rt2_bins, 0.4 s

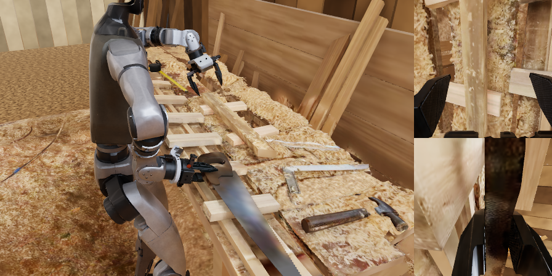R 178 -222 54, 96 3 -29, 29 -2 96, 17. L 282 154 138, 32 -26 -91, -95 -9 -31, 80. Camera -47 -940 560, 25 85 -47, 96 -28 0

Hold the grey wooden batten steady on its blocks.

0 127 128 128 128 128 128 167 129 128 129 129 126 128 7
